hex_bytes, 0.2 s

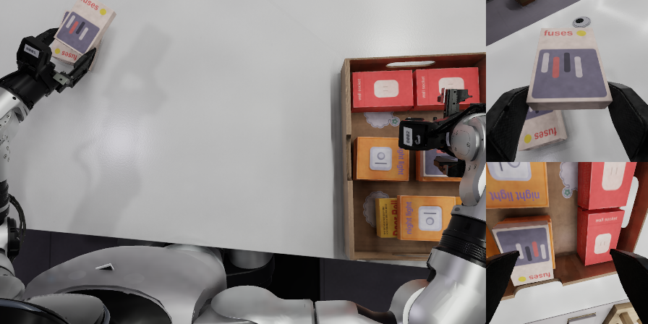R 200 623 87, 2 97 23, 3 -23 97, 77. L -351 618 236, 41 47 78, 83 17 -53, 57. Camera 740, -13 99 7, 99 13 0

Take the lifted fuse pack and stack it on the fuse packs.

6997448088C26AB7DF0006B669580E8CC7DF6257F8
